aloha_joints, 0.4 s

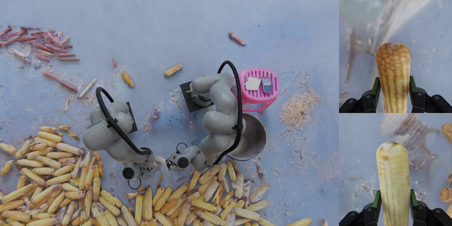R joints 24 11 -11 -162 41 170 -120, 341 -294 113, -1 7 -100, 100 8 -1, 45. L joints -8 44 -25 -126 50 158 14, 389 8 27, -2 1 -100, -100 -6 1, 46. Camera 307 -56 1672, -18 6 -98, 32 95 0
[-0.144, 0.760, -0.428, -2.193, 0.867, 2.758, 0.246, 0.54, 0.422, 0.190, -0.198, -2.824, 0.713, 2.967, -2.095, 0.52]

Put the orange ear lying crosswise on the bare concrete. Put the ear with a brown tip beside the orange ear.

[-0.177, 0.795, -0.391, -2.163, 0.898, 2.786, 0.210, 0.07, 0.426, 0.179, -0.199, -2.828, 0.731, 2.967, -2.097, 0.06]
